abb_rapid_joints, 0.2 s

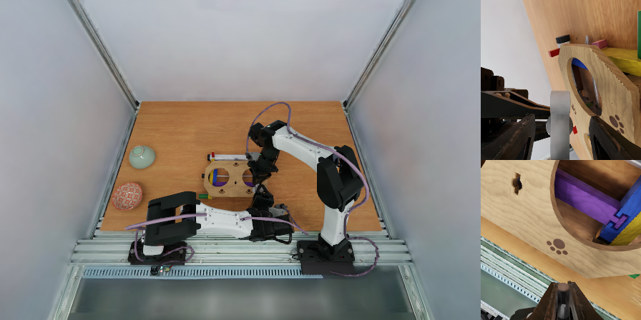R joints 35 111 88 -74 -24 10, 236 -56 106, -34 28 -90, 32 -86 -39, 8. L joints -83 113 68 -22 -65 39, 199 -70 109, 92 -6 -39, -36 27 -89, 42. Camera -107 4 858, 51 0 -86, 0 -100 0
T_ROB_R: MoveAbsJ [35.3,111.3,87.7,-73.7,-24.2,10.2], vmax, fine, tool0;
T_ROB_R: g_MoveTo 8.4;
T_ROB_L: MoveAbsJ [-83.2,113.2,67.8,-22.2,-65.3,38.8], vmax, fine, tool0;
T_ROB_L: g_MoveTo 42.3;

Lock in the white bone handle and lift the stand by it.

T_ROB_R: g_MoveTo 0.0;
T_ROB_L: g_MoveTo 0.0;
